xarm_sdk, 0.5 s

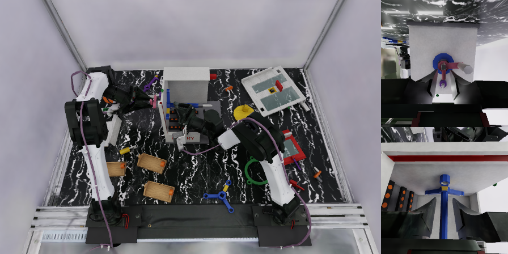R 407 81 130, 43 90 -1, 1 1 100, 41. L 427 199 144, -1 -74 -67, 100 0 -2, 32. Camera -183 11 959, 52 1 -86, 0 -100 -1
right.set_servo_cartesian([407.2, 81.5, 130.4, 90.6, -0.3, 154.5])
right.set_gripper_position(406)
left.set_servo_cartesian([427.4, 198.8, 144.4, -178.5, 47.7, 91.3])
left.set_gripper_position(319)

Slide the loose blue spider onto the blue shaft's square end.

right.set_servo_cartesian([414.4, 75.4, 129.4, 90.6, -0.3, 151.0])
right.set_gripper_position(412)
left.set_gripper_position(315)
